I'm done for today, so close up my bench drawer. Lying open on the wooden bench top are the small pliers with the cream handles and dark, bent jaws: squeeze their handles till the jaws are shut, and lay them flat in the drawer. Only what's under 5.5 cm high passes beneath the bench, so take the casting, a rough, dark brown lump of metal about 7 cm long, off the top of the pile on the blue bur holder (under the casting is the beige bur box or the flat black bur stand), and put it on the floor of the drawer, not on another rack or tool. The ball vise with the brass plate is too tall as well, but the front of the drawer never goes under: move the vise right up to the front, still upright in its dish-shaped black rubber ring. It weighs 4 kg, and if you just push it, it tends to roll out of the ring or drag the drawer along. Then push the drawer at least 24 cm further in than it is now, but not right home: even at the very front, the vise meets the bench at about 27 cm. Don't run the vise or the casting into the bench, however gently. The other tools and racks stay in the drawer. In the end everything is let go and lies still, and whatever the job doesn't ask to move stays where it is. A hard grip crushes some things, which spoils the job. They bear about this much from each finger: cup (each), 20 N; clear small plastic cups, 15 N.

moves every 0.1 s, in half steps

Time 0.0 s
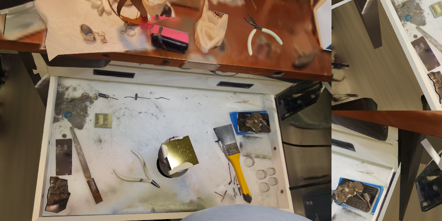C566 R661633310463528589592501538121e639652204 L441627280532562572593495463121e456629175

R493498506498500499500 L508508500500502500500
R486496510493500498500 L518518499499506498500
R481494513493500496500e534480479 L525520500499508498500e501478475
R481492515493500496500e540474473 L523520500501508498500e498468469
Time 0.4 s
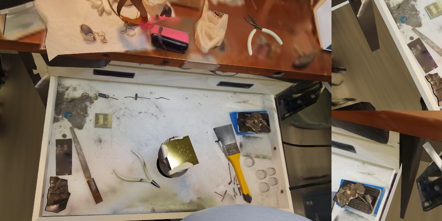C566 R659632312464532588593502537121e641650203 L444630281535561571591495459121e457628173

R485502506493498496500 L515518496
R485498506495498495500 L515518496498504499500
R484498510493500496500 L518520497499506498500e500480484
R481496513493500496500e533478491 L522522498499506496500e499478482
